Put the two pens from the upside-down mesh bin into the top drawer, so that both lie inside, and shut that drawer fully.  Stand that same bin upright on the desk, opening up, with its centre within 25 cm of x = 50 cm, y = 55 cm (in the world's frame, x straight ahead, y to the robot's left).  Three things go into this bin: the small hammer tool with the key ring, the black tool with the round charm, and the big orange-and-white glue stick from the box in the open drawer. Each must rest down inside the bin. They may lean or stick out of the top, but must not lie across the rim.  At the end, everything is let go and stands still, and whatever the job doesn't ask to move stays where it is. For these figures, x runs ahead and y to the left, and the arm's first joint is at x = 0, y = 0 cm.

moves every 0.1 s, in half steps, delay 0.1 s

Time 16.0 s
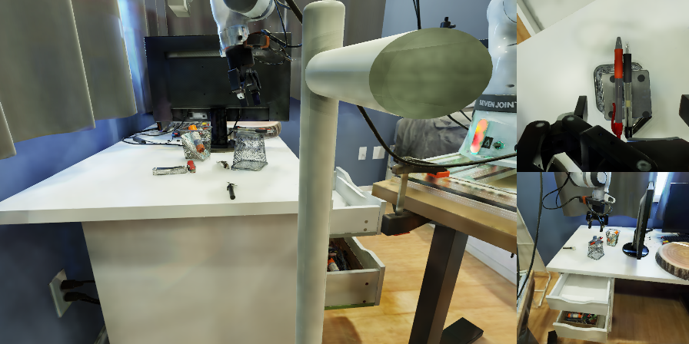C518 R499522459524596489460500408089e584407426

R506498497
R506500497
R504502496
R504502496
R503502497
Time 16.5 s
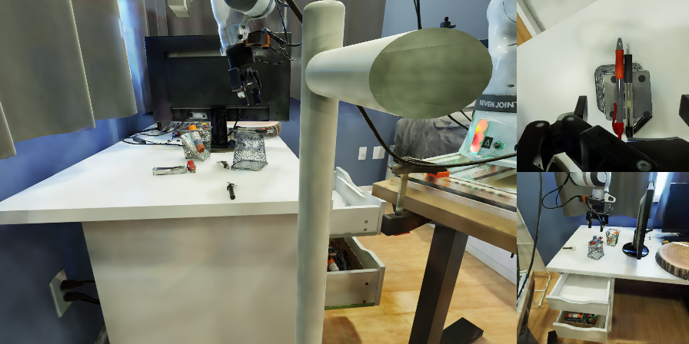C518 R499521460524596489460500409089e585407426

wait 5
R497502500
R497502500
R497502500
R497502500
R497516500501500501460
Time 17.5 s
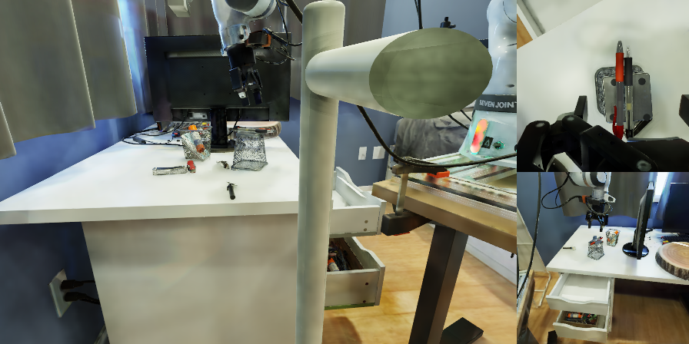C518 R500521459524596489459500409089e585406426

R496528498501498501460
R497542500500498500460
R494550500500498500469
R493554501500498500478
R491556503500498500487
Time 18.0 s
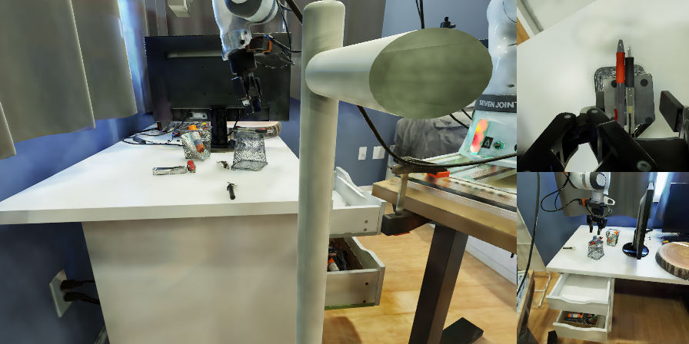C518 R500526459524597490460500409053e584407426

R491552503
R491548503
R490542501
R490538501
R490532501
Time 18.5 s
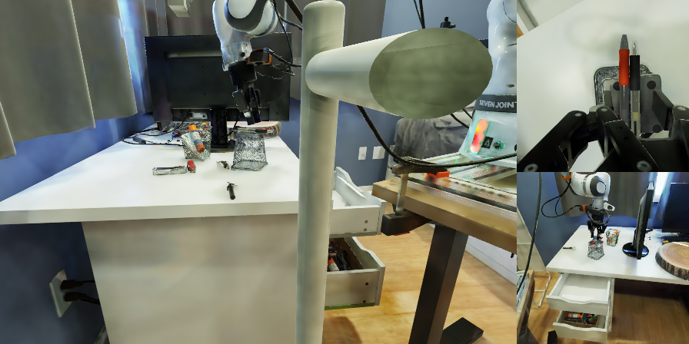C518 R500533459524597490460500409044e582410427

R490530501
R490526501
R490522501
R490518501
R490514501
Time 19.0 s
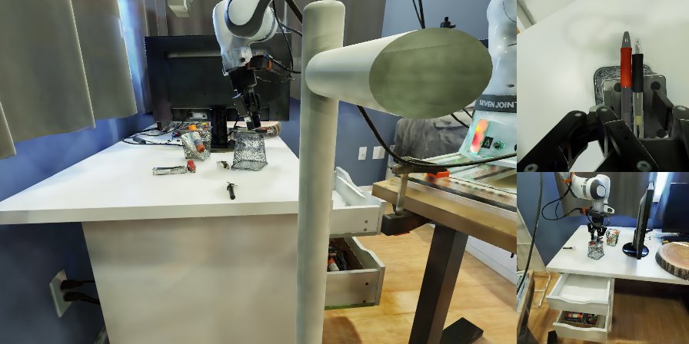C518 R501536459524597490460500409044e581411427

R490512501
R490510501
R490508501
R491504503
R491500503
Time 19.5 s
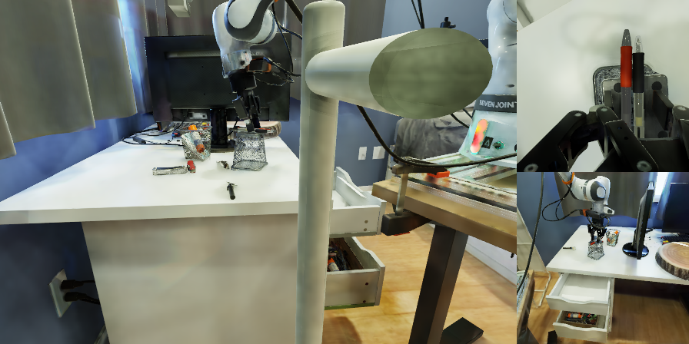C518 R500538459524597490460500408044e580412428

R494498503
hold
hold
R504498499
R506498497
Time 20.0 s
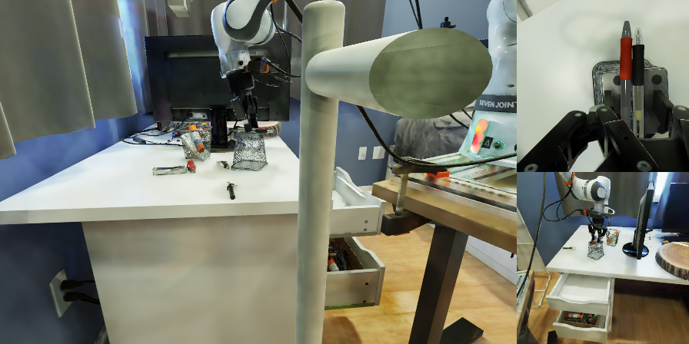C518 R499538459523597490460500408044e580413428

R506498497
R507498499
R506498500
R506498500
R504498502
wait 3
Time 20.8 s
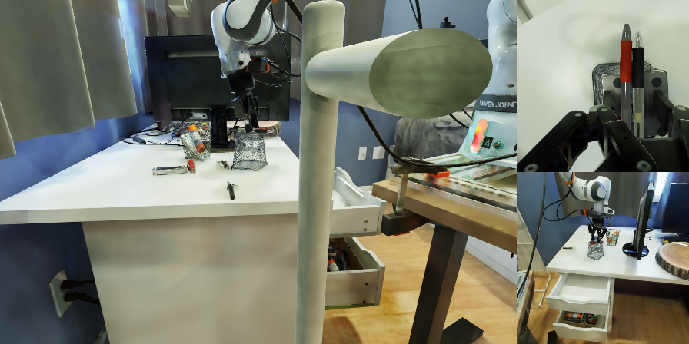C518 R499538459524597490460500408044e580413428

R501498499500500500460
R501498499500500500460
R501498499500500500460
R501498499500500500469
R500500497500500500478
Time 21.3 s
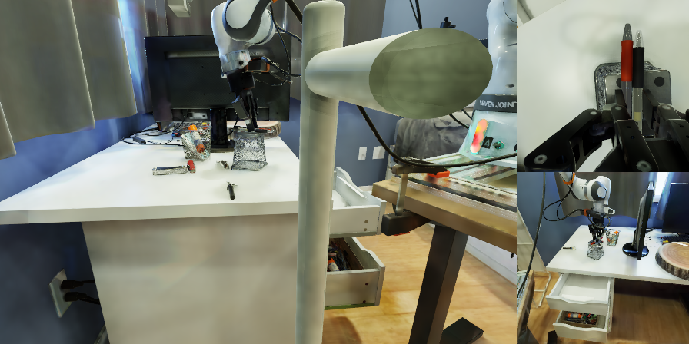C518 R499538460524597490460500408020e580413428

R500500497500500500483
R500488497500500500482
R501476499500500500482
R520464498501512501490
R540456498503522503490
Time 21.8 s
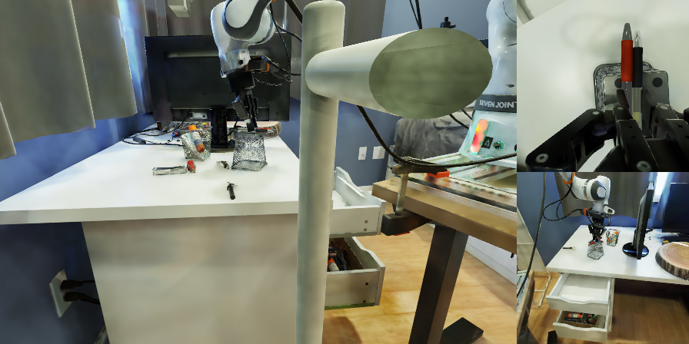C518 R499537459524597490460500408019e580412427

R582466494505546506490
R618478488508564506490
R646492483510578507490
R663498478511586509490
R671498474511588509490
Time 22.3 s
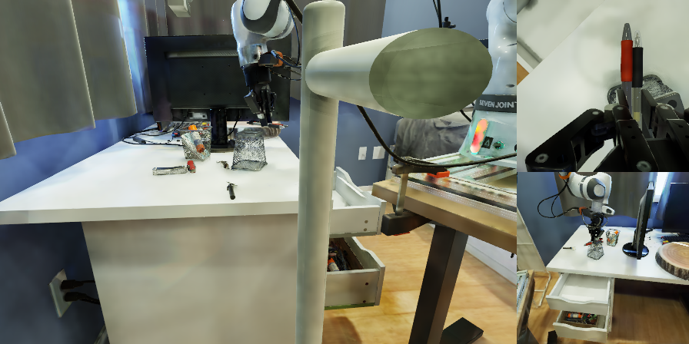C518 R512534459519597485434501424020e589402426

R672496470510590507490
R671494468507590507490
R665492468507590507490
R645512473504590507490
R627532477501592507490
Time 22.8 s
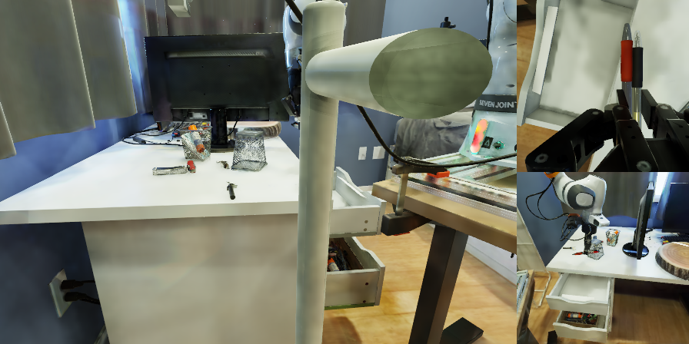C518 R541536456507598480405501470020e605390422

R594562486498588504490
R569588495499584501490
R544598503499574499490
R528604506499566499490
R518598508499554499490
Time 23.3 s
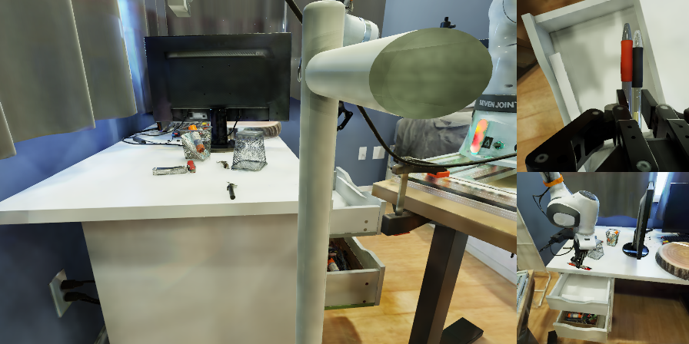C518 R556548453493597476403498524020e607389423

R515590510499546499490
R507572516500534497490
R501558518501528499490
R495538518503516500490
R494522514503510500490
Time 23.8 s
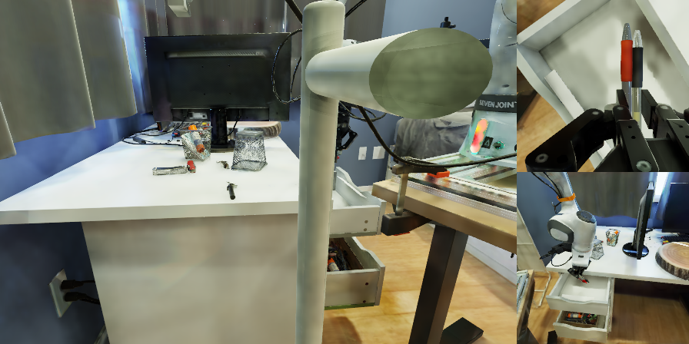C518 R560561452488596476412501548020e598396429

R494512514
R495506513
R495504510
R498504510
R498504507
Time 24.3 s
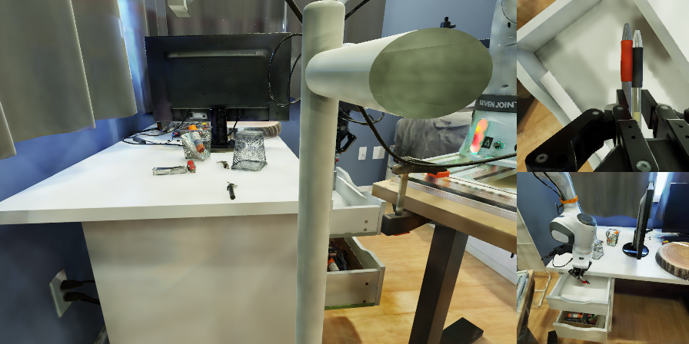C518 R559563453487596476414501550020e597398431

R500504506
R500504503
hold
hold
hold
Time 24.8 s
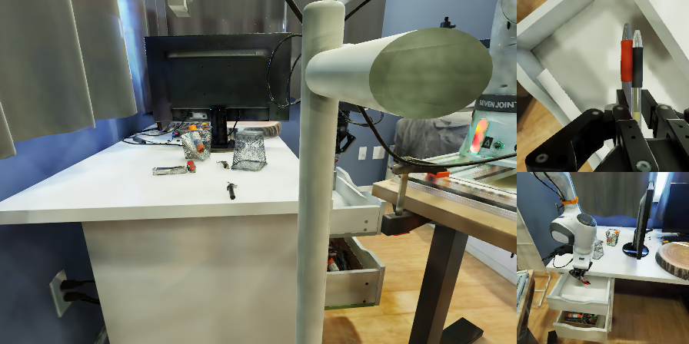C518 R559564454487597478414500551020e596399432

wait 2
R500518500
R500536500
R500566500
R501592501
R501612504
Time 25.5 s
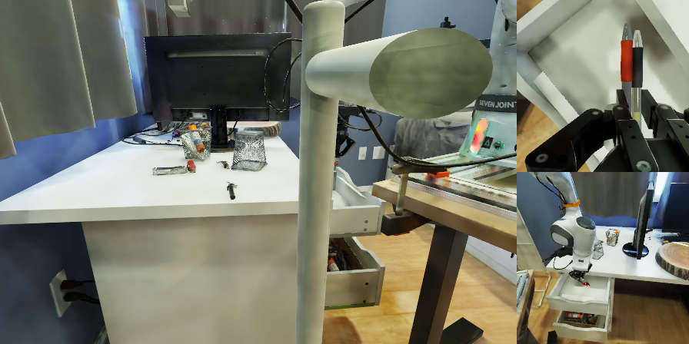C518 R559568453487597478415500553020e594402435

R500622506
R498620507
R497614508
R495596510
R493582510
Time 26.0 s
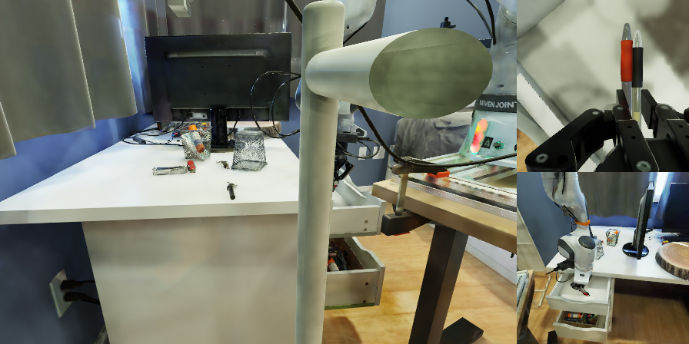C518 R560587453487597477415501553020e585418445

R493560510
R493546510503494503490
R494526508503494503490
R495514510
R497504508
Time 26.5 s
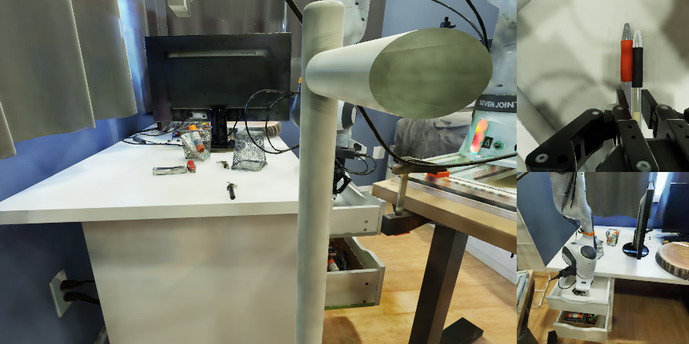C518 R559597453487596477415501552020e582428449

R498500507
R500500506
R501500504
R501500504
hold
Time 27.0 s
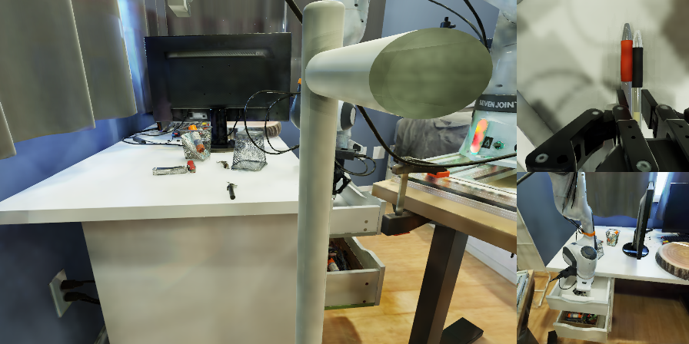C518 R559597453487597477414500551020e582429450

hold
hold
R500500500500500500517
R500500500500500500517
R500500500500500500517
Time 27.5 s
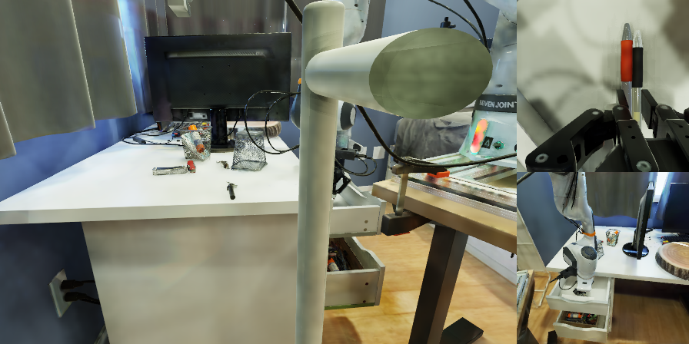C518 R559597454487597478414500550023e582429450

R500500500500502500510
R500488500
R500474500
R500446500
R501416499
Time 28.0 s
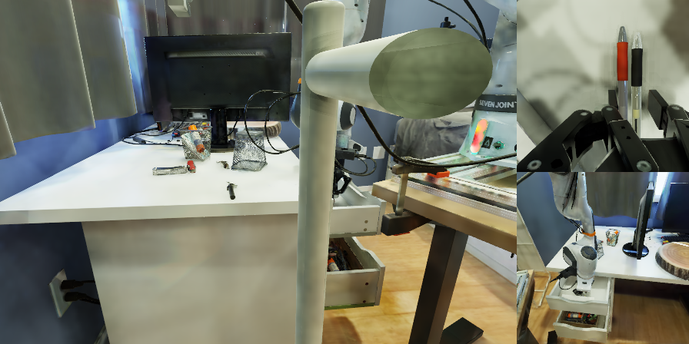C518 R559597454486597478414500551036e583427449

R506378495
R512348489
R551344482486510505500
R591350472476520512500
R644384469464532520500
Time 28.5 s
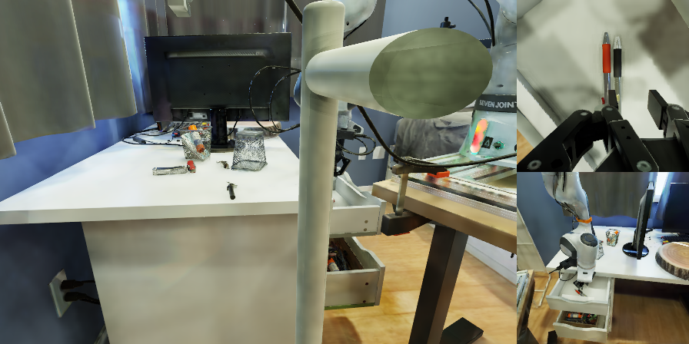C518 R558580457484596479415497552036e589414445

R678416470455542526500
R692440473450544531500
R689452473448546535500
R651490473447544534500
R613524471444540531500
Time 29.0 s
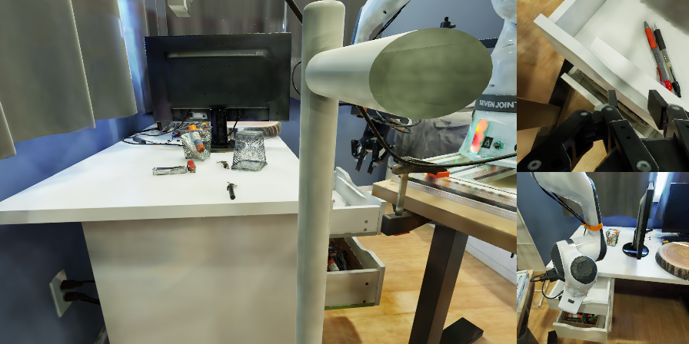C518 R590570455462585463432502573036e610404453

R556570469447532525500
R516608471451522521500
R489626474457514516500
R478632474460510513500
R462604478466508510500
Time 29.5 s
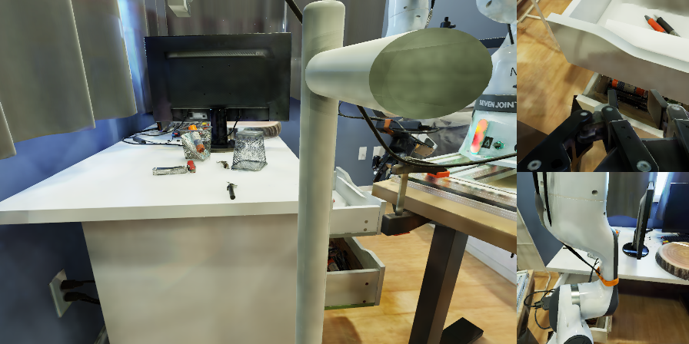C518 R600582453441567454448512584036e621420472

R450576482471506508500
R442538488480506505500
R439512494486504502500e487526504
R437494494489504500500
R438488493490504498500
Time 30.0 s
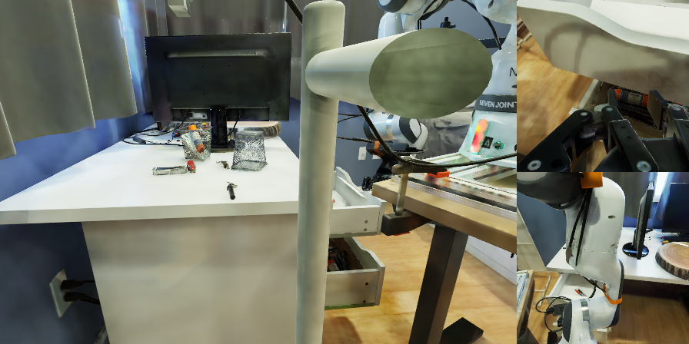C518 R591595451437559449448517584036e619439480

R424490489490504495500
R401490486490502495500
R377490484490502495500
R360490483493500496500
R353490484493500496500
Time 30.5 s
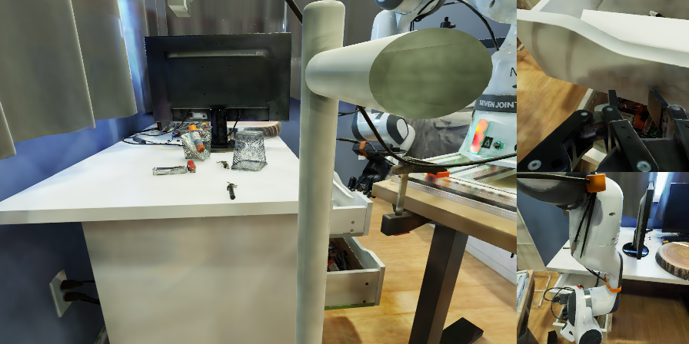C518 R577595450436558450450518585036e615439478

R353490484493500496500
R365490485492500497500
R373492485492500497500
R394494487492502497500
R411496488492502497500
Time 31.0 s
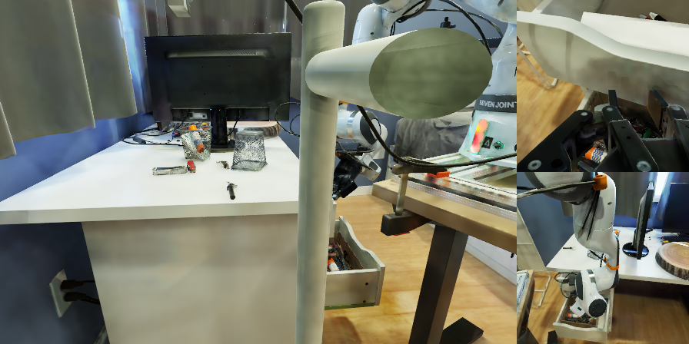C518 R553594448437558449449518584036e605439474

R432498490492502497500
R448498491493502496500
R459500492493502496500
R465500492493502496500
R473500492493502496500
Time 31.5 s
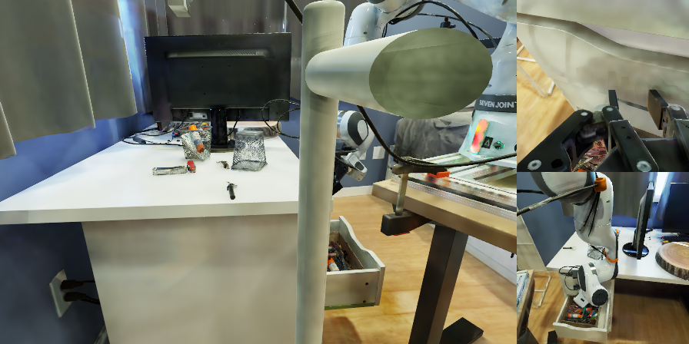C518 R543594447436558449449518584036e600440472

R479500492493502496500
R483500494493502496500
R487500493495500494500
R489500494495500494500
R490498493496500496500
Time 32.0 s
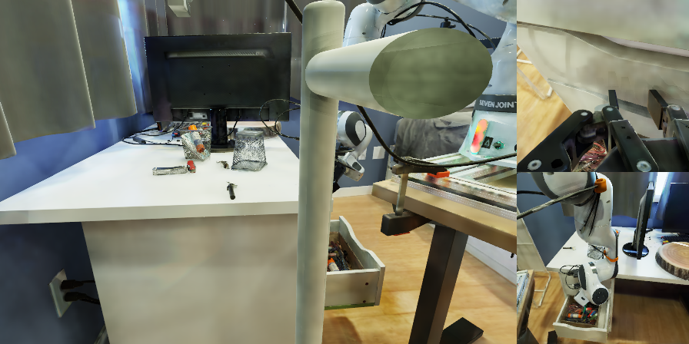C518 R541594447436557449450519584036e600441471

R495500494
R499500493
R499498496
R499498496
R499496496
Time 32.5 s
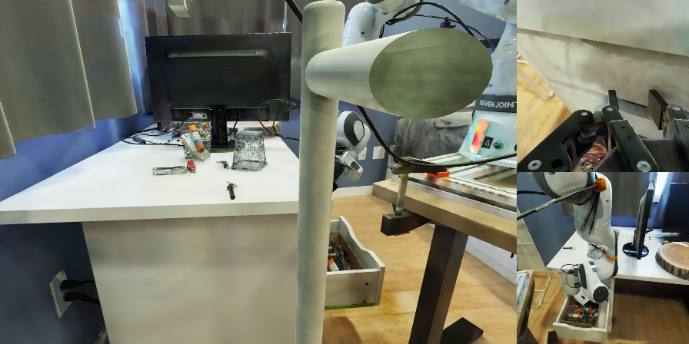C518 R540594447437558448450521584036e599441471

R499496496
R499496496
R499496496
R499496496
R499496496
R497496497
R513496499499500501540
R527496499499500501540
R552482503498504504540
R576468508500508506540
R579420508505522514532
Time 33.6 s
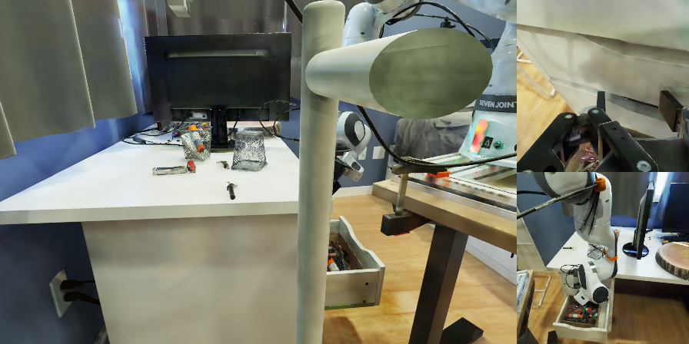C518 R541594446437558448451522584061e599440471

R573370511509536521523
R559326510513548529515
R551298504515552530506
R541286500516556532500
R540286496518556530500
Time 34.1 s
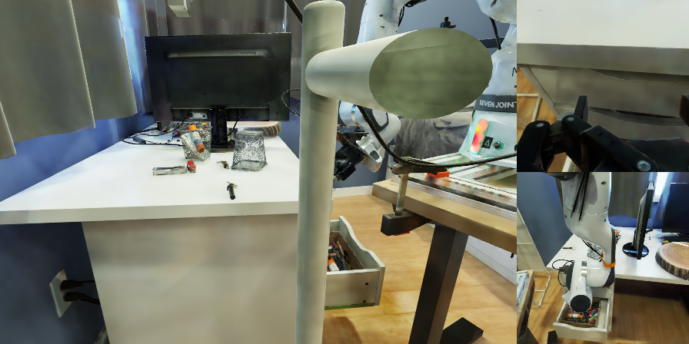C518 R546575449419549468471514595088e611426472

R499322496518560530500
R461358496519562532500
R425412496518556530500
R404458497516548526500
R405492501514542520500
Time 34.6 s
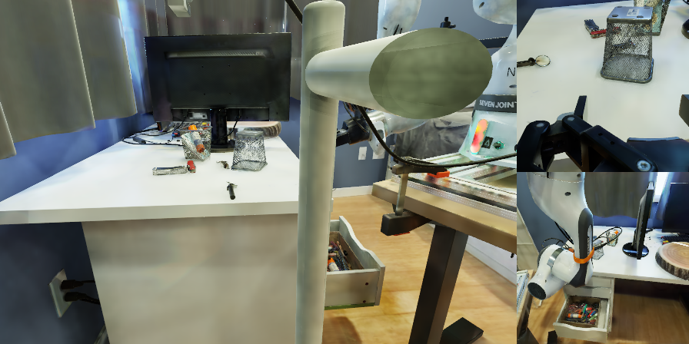C518 R536546451405530506508504600088e618412465

R409512506511538517500
R422522510509532516500
R433524514508528512500
R451524516508524509500
R464520515507520504500e511582544
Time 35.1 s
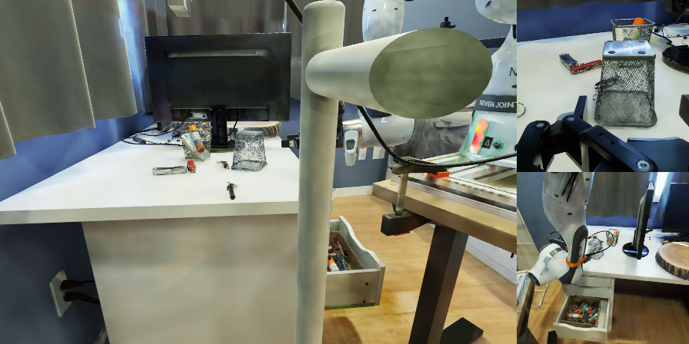C518 R518545450405516527527502596088e610423470

R484516512507514502500e522560537
R500512514504510499500
R511508517504508499500
R515504516506506497500
R515500513506504497500
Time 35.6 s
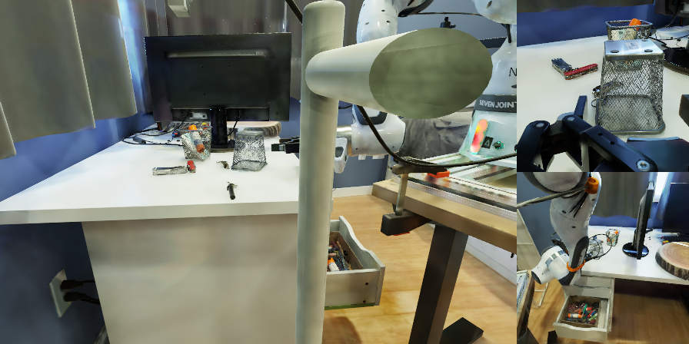C518 R513547450406514532532503595088e609432474

R514498509506504497500
R514498506
R513498502
R510498496
R506498495
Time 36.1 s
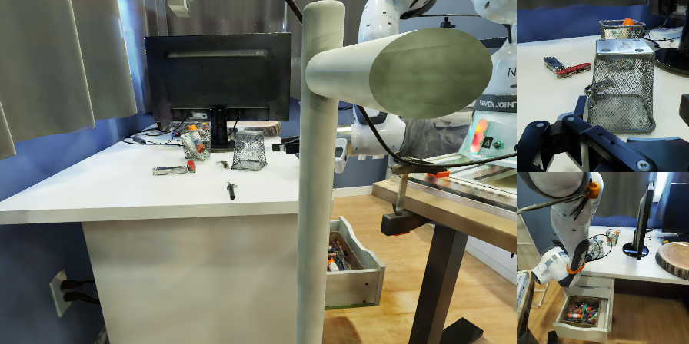C518 R514548453407514534535500594088e611433475

R503496494
R500496497
R499496499
hold
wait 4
R486498505
